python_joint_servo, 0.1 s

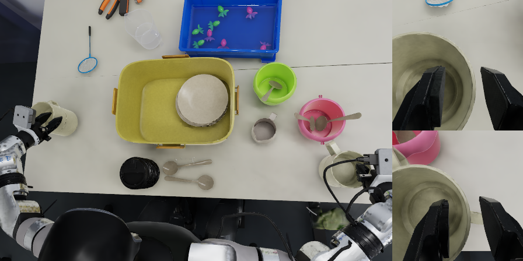R joints 3 -76 -22 45 31 28 60, 180 -478 127, 55 2 -83, 3 -100 -1, 33. L joints -30 74 -19 42 -48 16 -48, 322 378 126, 70 -24 -67, -32 -95 1, 33. Camera 149 -200 874, 16 18 -97, 1 -98 -18
right.servo_j([0.053, -1.334, -0.379, 0.790, 0.534, 0.490, 1.046])
right.gripper.move(0.033)
left.servo_j([-0.521, 1.283, -0.333, 0.741, -0.839, 0.281, -0.846])
left.gripper.move(0.033)

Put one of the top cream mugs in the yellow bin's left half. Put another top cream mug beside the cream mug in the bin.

right.servo_j([0.040, -1.327, -0.362, 0.801, 0.524, 0.477, 1.040])
right.gripper.move(0.029)
left.servo_j([-0.543, 1.260, -0.348, 0.779, -0.818, 0.257, -0.861])
left.gripper.move(0.028)
